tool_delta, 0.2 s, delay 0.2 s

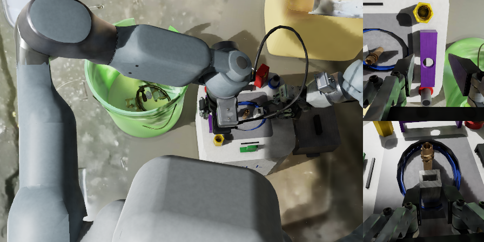R 217 1193 429, -76 64 -7, -9 0 100, 22. L 88 1123 394, -1 100 4, -100 -1 -9, 42. Camera 1450, 0 95 32, 100 0 0

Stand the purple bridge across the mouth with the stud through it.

R506500492500499501478 L500500500500500500499
